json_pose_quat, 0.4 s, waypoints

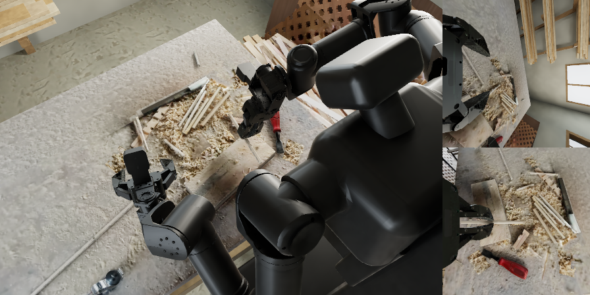R 352 11 102, 8 20 -98, -11 -97 -21, 10. L 385 339 221, 80 -21 -56, -27 -96 -1, 95. Camera -124 424 1119, 42 -28 -87, -56 -83 0
{"right": {"position": [0.352, 0.011, 0.102], "rotation": [0.103, -0.992, 0.060, -0.035], "gripper": 0.010}, "left": {"position": [0.385, 0.339, 0.221], "rotation": [0.057, 0.876, -0.121, 0.464], "gripper": 0.095}}

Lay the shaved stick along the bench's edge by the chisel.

{"right": {"position": [0.395, -0.141, 0.096], "rotation": [0.104, -0.994, 0.007, -0.026], "gripper": 0.000}}
